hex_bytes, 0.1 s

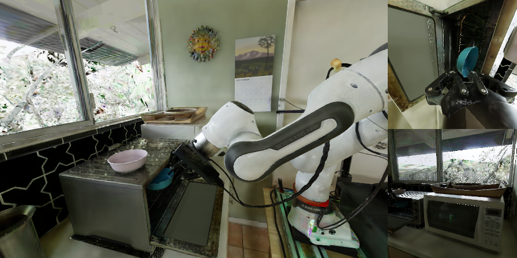R -84 286 488, -63 73 27, -72 -68 16, 32. Camera 476, -1 23 97, 100 4 0

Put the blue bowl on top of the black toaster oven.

8047E7819800800800A0C
